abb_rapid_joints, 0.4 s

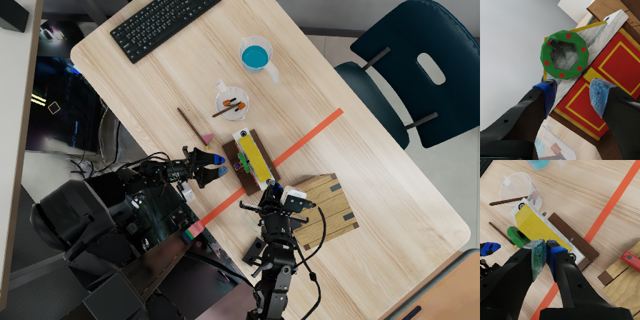R joints 18 37 -34 109 58 -6 -47, 312 -26 225, 49 62 -61, 56 -76 -32, 0. L joints 12 -16 19 56 28 32 -57, 248 83 130, 83 -53 15, -23 -58 -78, 31. Camera 251 21 1074, 4 5 -100, 78 -62 0
T_ROB_R: MoveAbsJ [17.5,36.9,-34.1,109.0,58.1,-5.7,-47.2], vmax, fine, tool0;
T_ROB_R: g_MoveTo 0.0;
T_ROB_L: MoveAbsJ [12.3,-16.2,18.9,56.5,28.3,31.7,-57.2], vmax, fine, tool0;
T_ROB_L: g_MoveTo 30.9;

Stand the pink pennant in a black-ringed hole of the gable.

T_ROB_L: MoveAbsJ [22.2,-26.7,17.9,74.8,35.7,20.5,-34.0], vmax, fine, tool0;
T_ROB_L: g_MoveTo 29.9;
